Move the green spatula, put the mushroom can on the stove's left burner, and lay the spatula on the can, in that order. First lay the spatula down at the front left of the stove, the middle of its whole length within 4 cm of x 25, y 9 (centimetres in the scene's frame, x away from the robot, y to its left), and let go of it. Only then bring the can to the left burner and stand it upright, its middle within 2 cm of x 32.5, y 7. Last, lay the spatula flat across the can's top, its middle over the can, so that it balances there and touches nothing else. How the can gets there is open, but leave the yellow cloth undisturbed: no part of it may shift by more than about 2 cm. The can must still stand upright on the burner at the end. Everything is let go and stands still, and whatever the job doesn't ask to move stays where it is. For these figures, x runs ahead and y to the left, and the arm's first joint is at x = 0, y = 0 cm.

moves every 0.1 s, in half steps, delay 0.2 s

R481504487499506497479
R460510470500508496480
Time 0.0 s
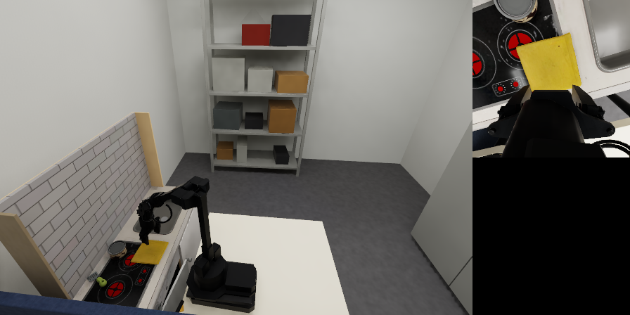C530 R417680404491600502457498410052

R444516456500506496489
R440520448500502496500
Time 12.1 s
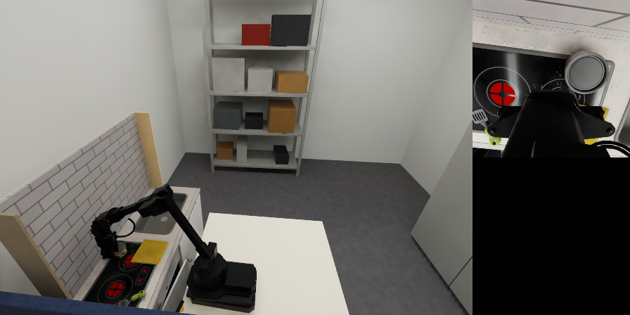C530 R384687392499600500499500400024

R492512516501506498500
R492512516
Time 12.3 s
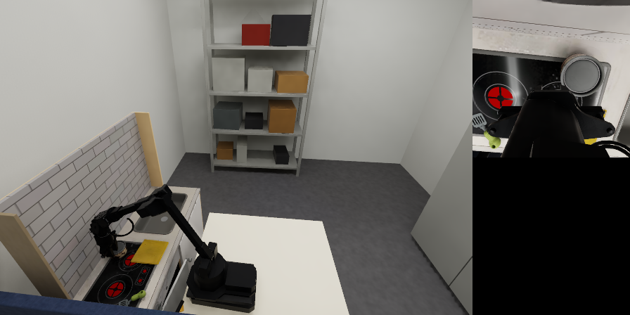C530 R384688393499600500498500400024

R492510516502506501500
R494510517500506500500
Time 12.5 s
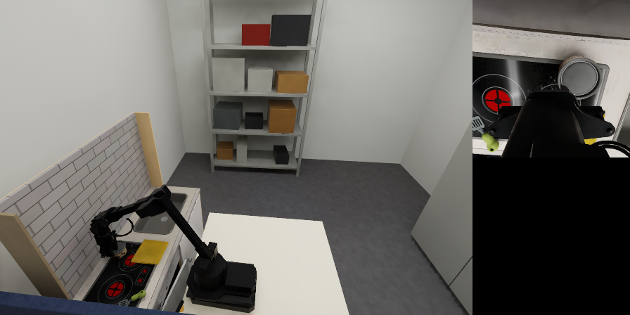C530 R382689394500600500497500400024

R494510517
R494510515502506501500
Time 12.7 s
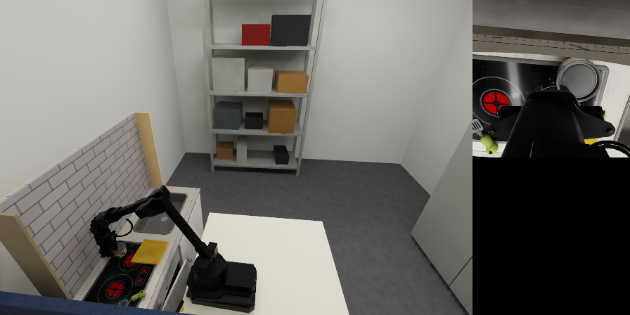C530 R382690395500600500496500400024

R496506511
R497502508
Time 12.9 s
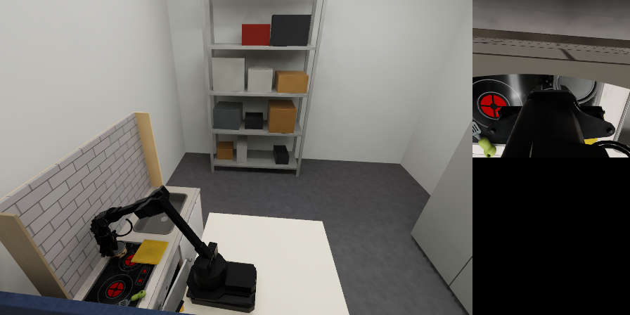C530 R382691395500600500495500400024

R497500508
R497500508
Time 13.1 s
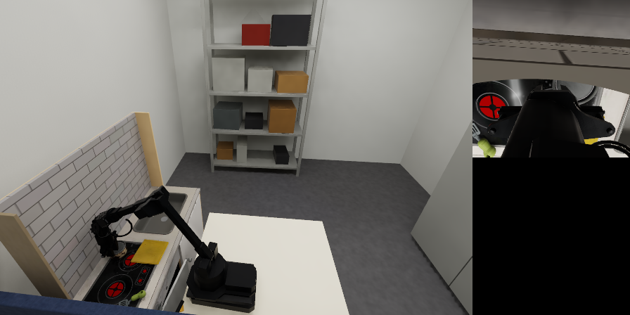C530 R382691395500600500495500400024

R500500506
R500500506
R498500506
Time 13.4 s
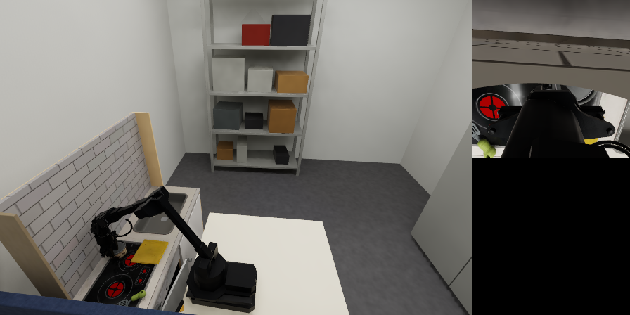C530 R382691395500600500495500400024

R499500504
hold
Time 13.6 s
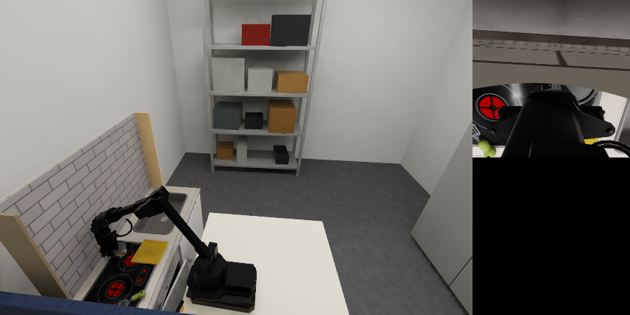C530 R381691396500600500494500400024

hold
hold
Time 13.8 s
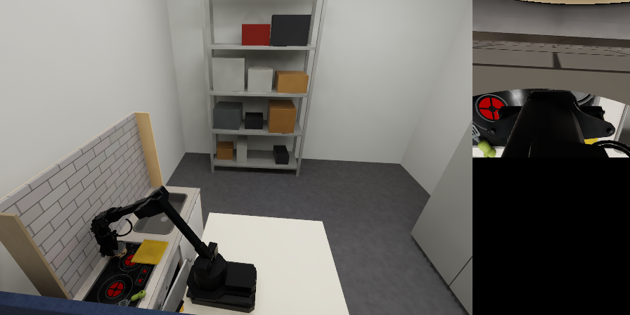C530 R381691396500600500494500400024

R499506502
R499512502501498498500
R500514500
R500514500
R500516500
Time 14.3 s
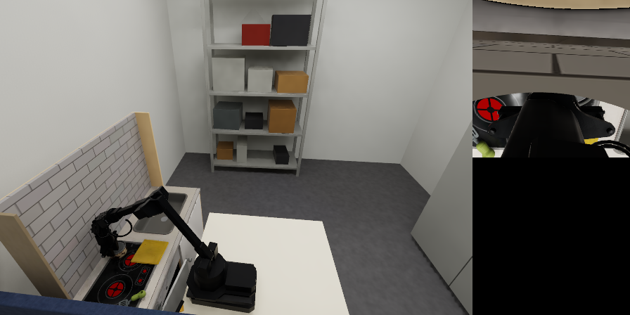C530 R382693396501600500494500400024

R500512500
R502510501
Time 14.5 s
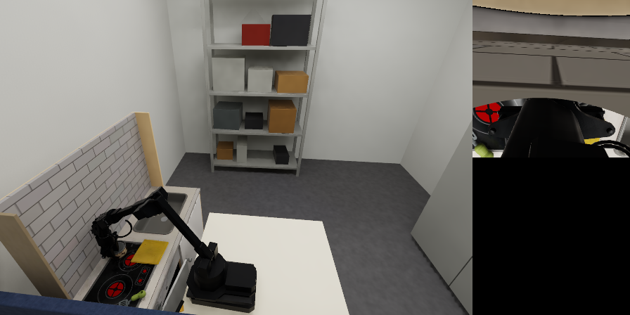C530 R381694396501600500494500400024

R502510501
R501514498
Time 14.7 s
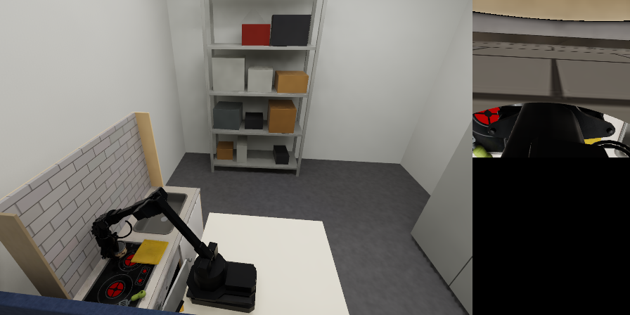C530 R381694396501600500494500400024

R500500500
R500500500
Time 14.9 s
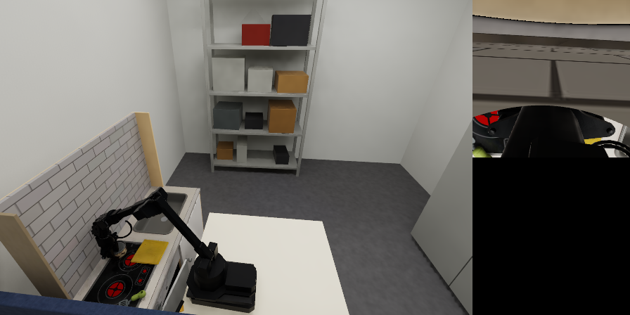C530 R381694396500600501494501400024

R501504498
R503504499
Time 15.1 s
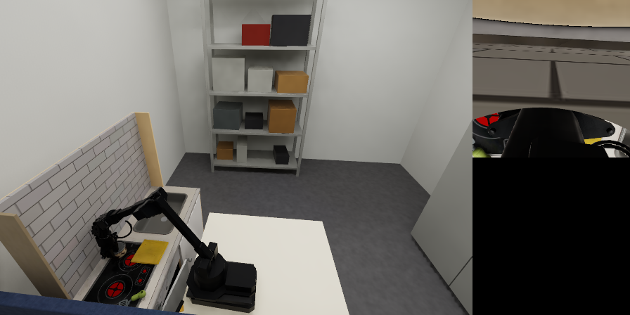C530 R381694396499600501494501400024

R503504499500500500476
R503506499500500500476
R503504499498500499489
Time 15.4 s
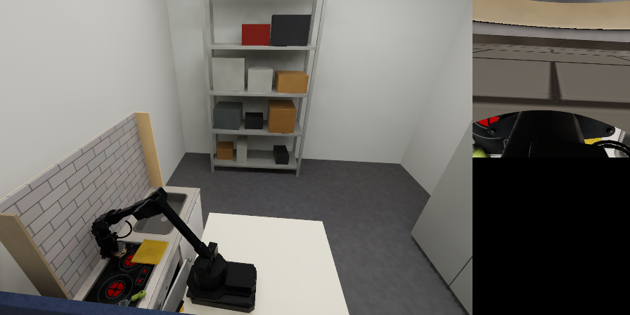C530 R380694397499600501494501400011

R501502498500500500492
R501502498500500500492
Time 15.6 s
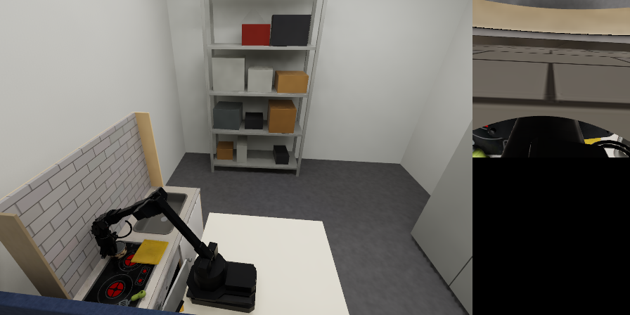C530 R380694397499600501493501400009

R501502498500500500492
hold
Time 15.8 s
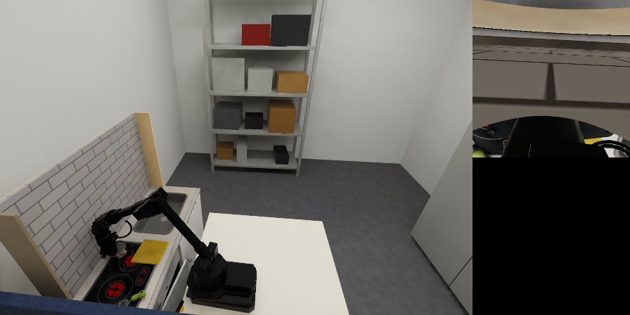C530 R380694397499600501493501400009

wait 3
R500486500
R500470500
R505454487500492500492
R510444474500486500492
R514450456501484503492
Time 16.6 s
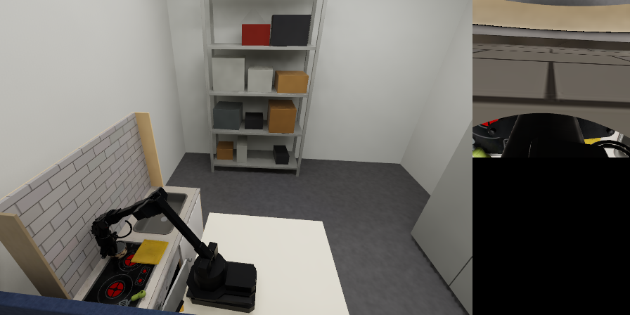C530 R382692396501600500494500400009

R520468435501480503492
R520480433499480502492
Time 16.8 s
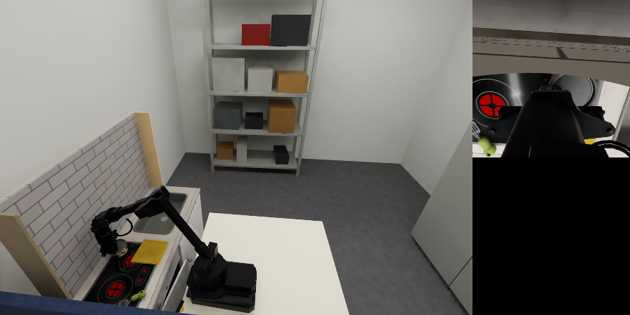C530 R383688393501600500497500400009

R520482433500482504492
R520484433500484504492
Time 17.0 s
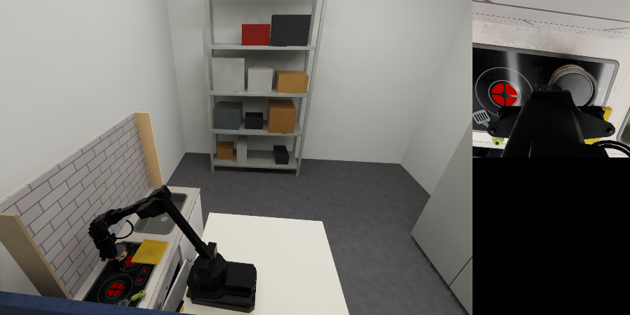C530 R386688386503600500504500400009

R523486432499484502492
R522486429500482504492
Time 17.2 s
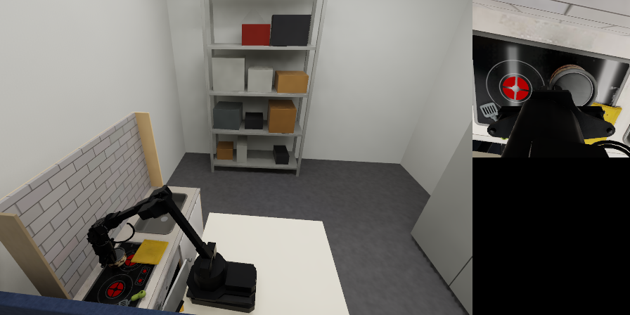C530 R390688378503600500511500401009

R522488427500480504492
R517488442499484504492
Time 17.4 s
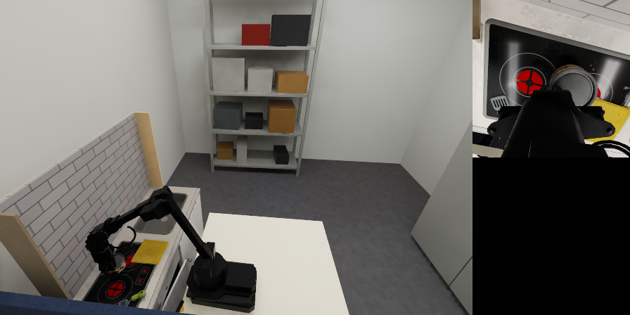C530 R391688374503600500515500401009

R513492447499484504492
R512498451500484504492
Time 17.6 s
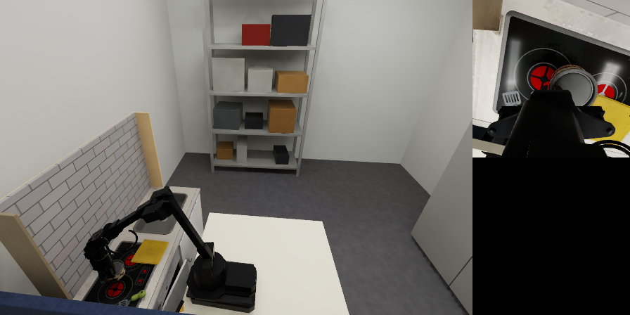C530 R394688367503600500522500402009

R511498459500486504492
R508504467499486504492
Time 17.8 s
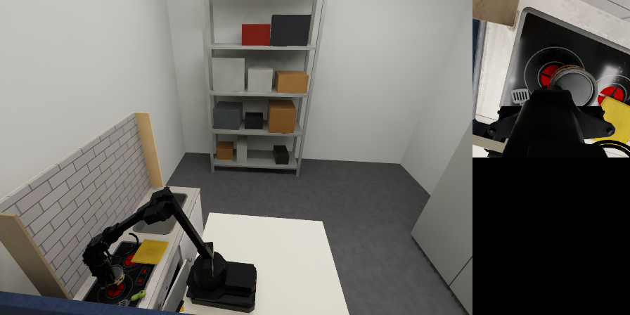C530 R395689363502600501526500404009

R504508478499490502492
R502508484499490502492
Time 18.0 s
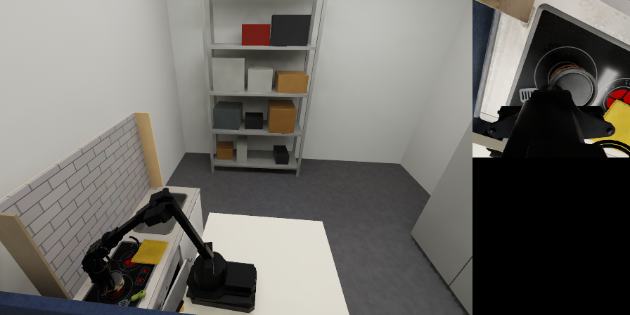C530 R397690360502600501530500405009

R501508485499490502492
R502504490499494502492
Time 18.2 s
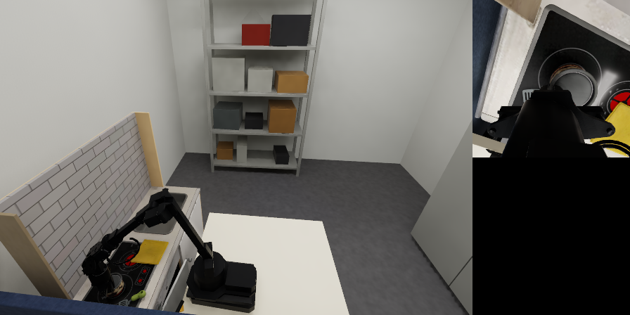C530 R397690358500600500532500405009

R500504494
R497508497
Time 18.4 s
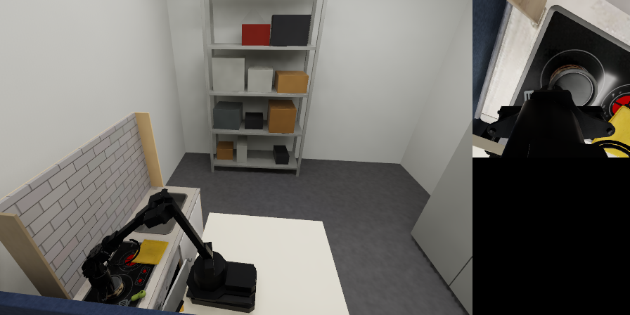C530 R397691358501600500534500406009

R497510497
R497508497
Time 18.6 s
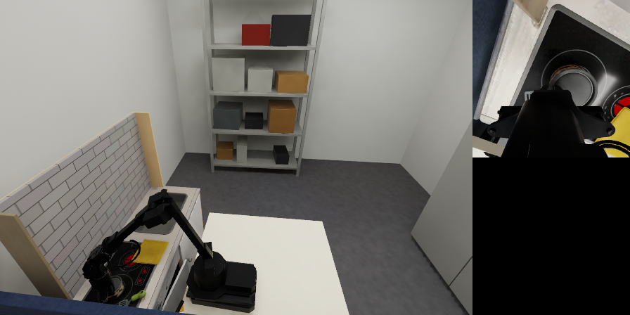C530 R397692358500600500534500406009

R499504497
R499498497500496500514
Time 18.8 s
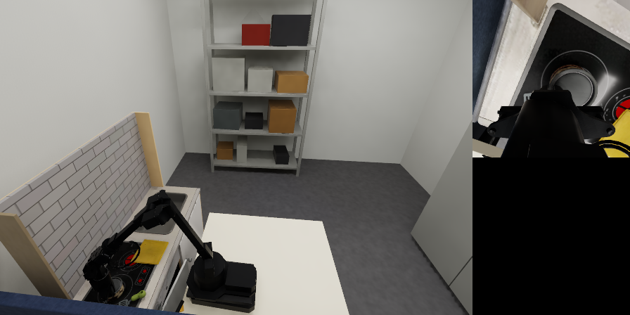C530 R397694358500600500534500406009

R499498497500496500514
R499498497500498500511
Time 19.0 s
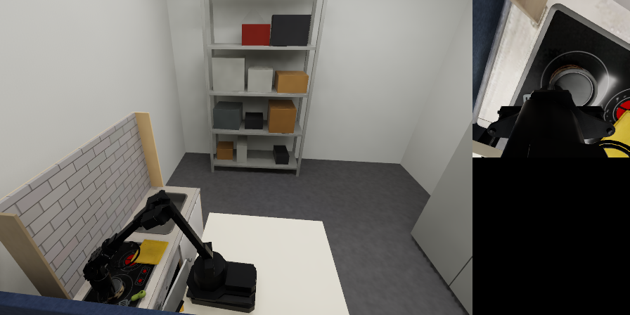C530 R397694358500600500534500406011

R499496497
R498496499
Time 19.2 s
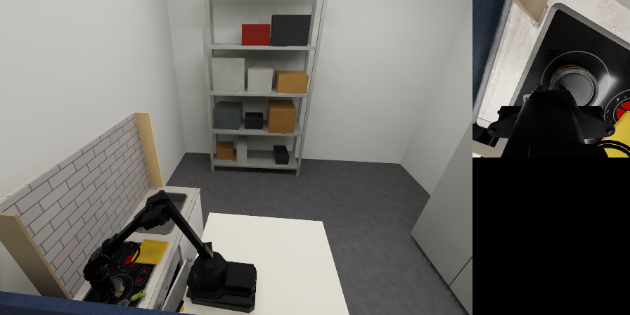C530 R397694357500600500534500406021

hold
hold
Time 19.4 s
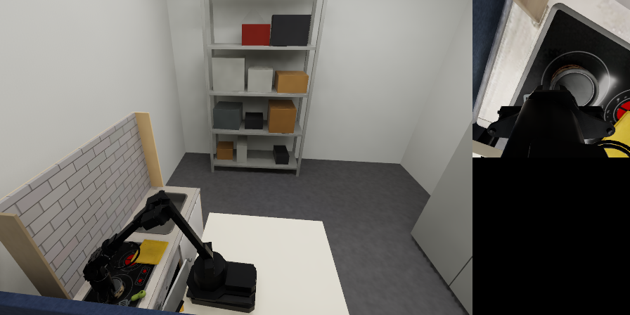C530 R397694357500600500535500406021

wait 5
R500484500
R500470500
R526476503500496500515
R552482504499494502515
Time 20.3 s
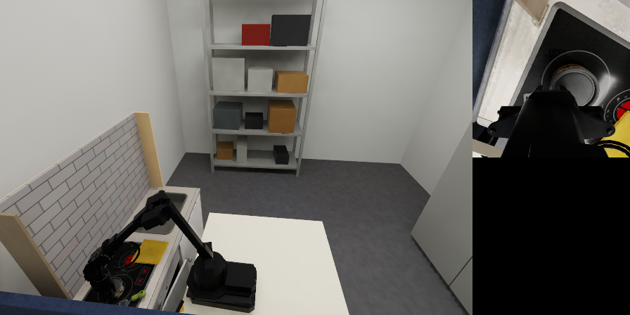C530 R398693357502600501535500406021

R562490506499494502508
R552494504499494502500
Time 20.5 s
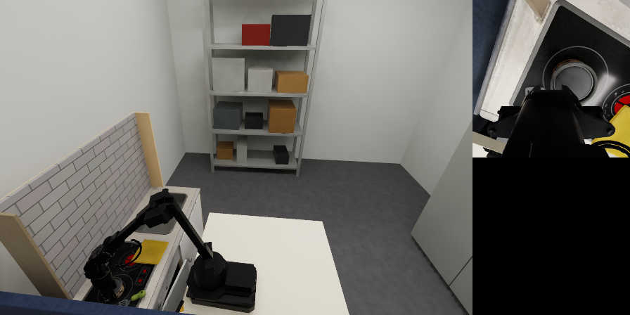C530 R404691358502600501538500407035

R542494503
R533496502499496502500
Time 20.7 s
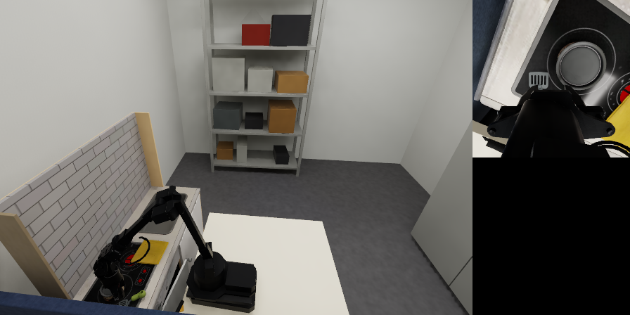C530 R408691359502600501539500408036

R517496500
R509504499
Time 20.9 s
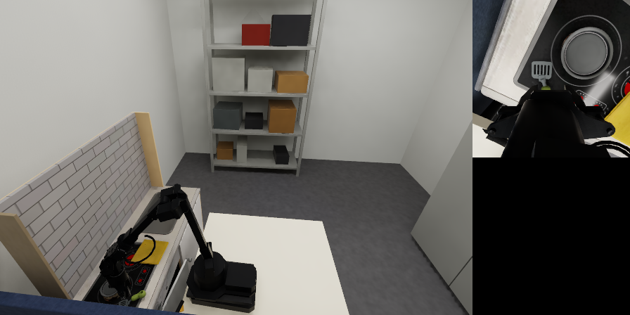C530 R412691359502600501541500409036

R506510500
R510512502
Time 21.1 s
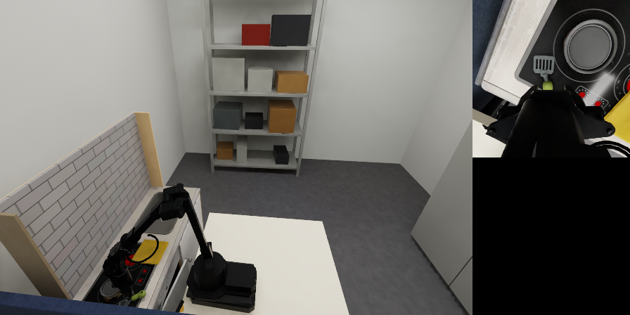C530 R412691359501600501541500409036

R511512500
R511512500500498500500
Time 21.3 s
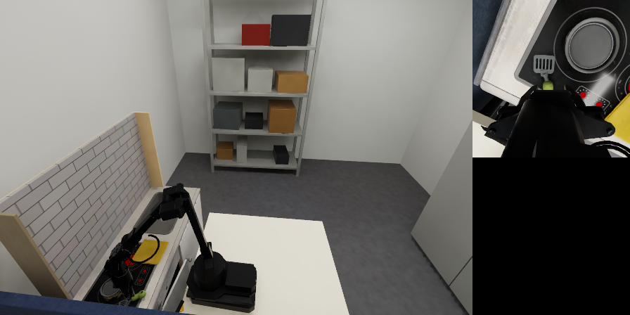C530 R413692359501600501541500409036

R509514499
R509512499
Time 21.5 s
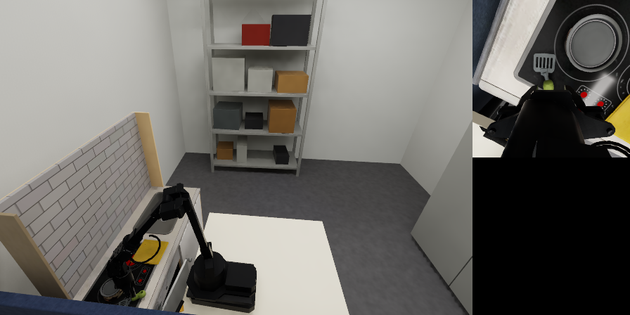C530 R414693359500600501542501409036

R504506500
R502504501
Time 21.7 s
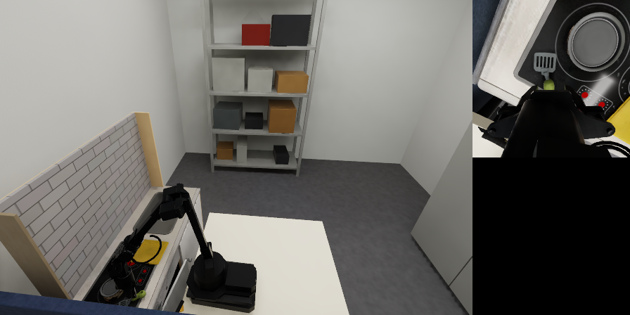C530 R415694359500600501542501409036

hold
hold
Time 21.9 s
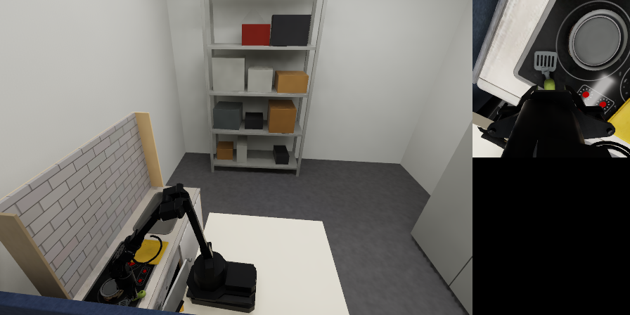C530 R415694359500600501542501409036

R501512498
R501522498
R503522499
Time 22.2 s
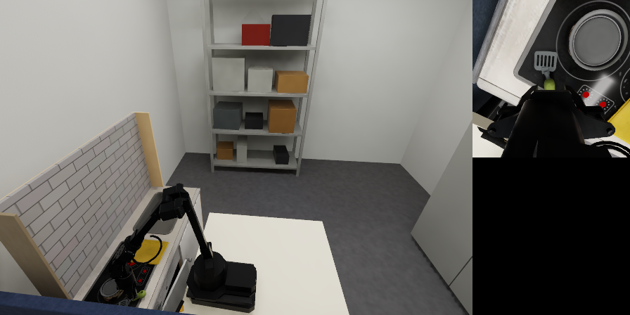C530 R414694359499600501542501409036

R503514499
R503512499
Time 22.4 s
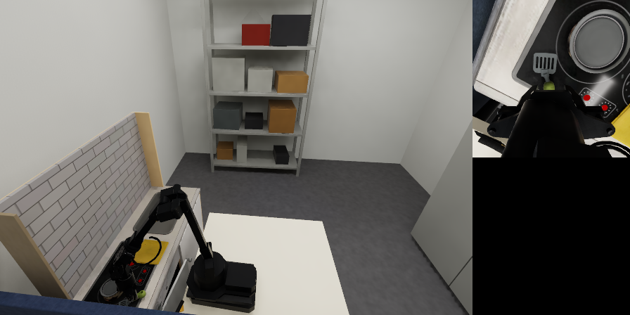C530 R414697359499600501542501409036

R503514499
R502516501
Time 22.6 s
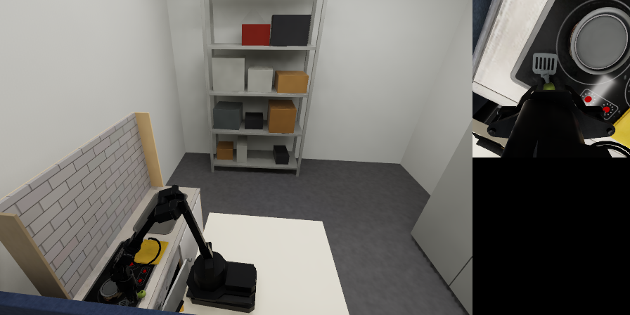C530 R414698359499600501542501409036

R502516501
R503512499
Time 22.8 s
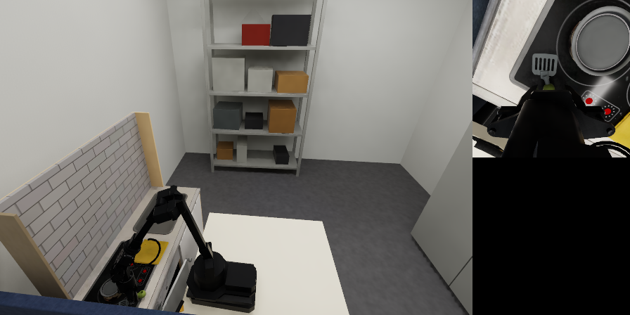C530 R414699359499600501542501409036

R503506499500502500464
R501502498499500502464
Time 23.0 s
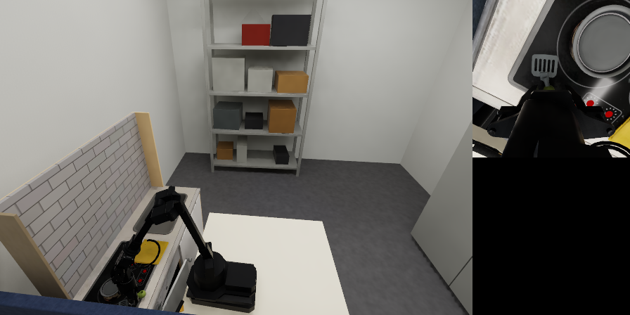C530 R414700359500600501543501409036

R500502500500502500478
R500502500500502500484
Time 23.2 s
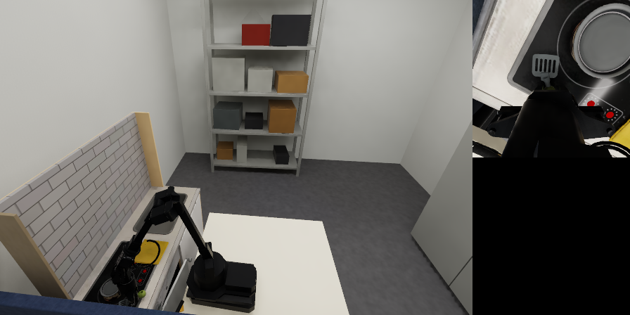C530 R414700359499600501543501409017

R501502498500502500484
R500502500500500500484
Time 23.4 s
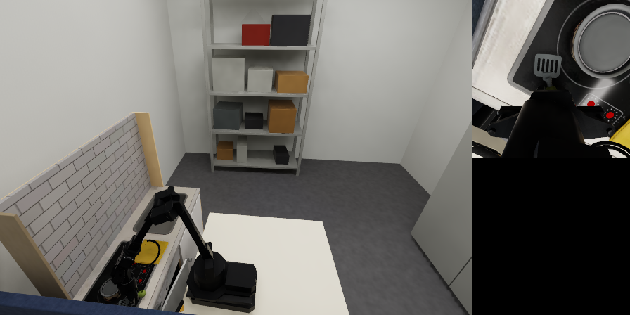C530 R414700359499600501543501409017

R502502501
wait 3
R500486500
R500470500
R497444501
R491424501
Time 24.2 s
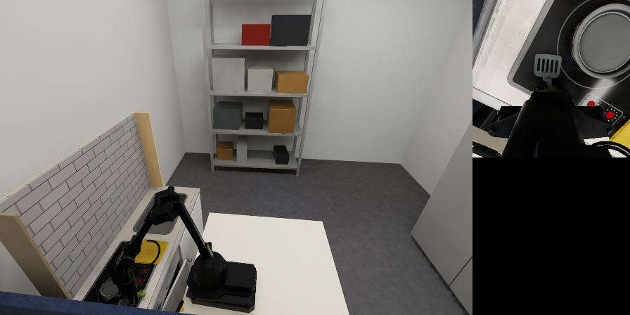C530 R415698359501600501543500410017

R462434511
R437452520
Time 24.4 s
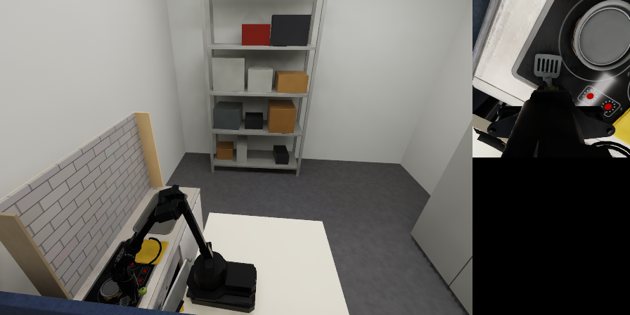C530 R416694359503600501543500410017

R444468520
R446484525
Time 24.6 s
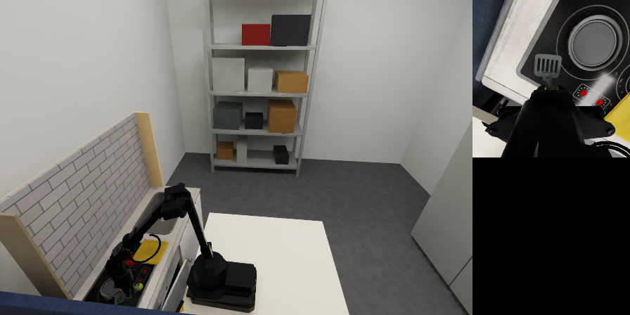C530 R410688359500600500543500410017

R451496524
R455500524
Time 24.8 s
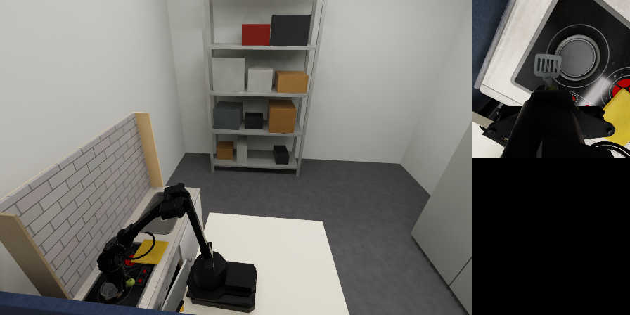C530 R404687362499600500543501410017

R463504518
R471508515
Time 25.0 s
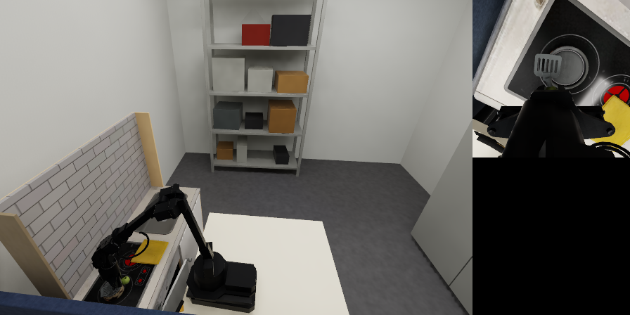C530 R401687363499600500543501410017

R480508514
R483504513
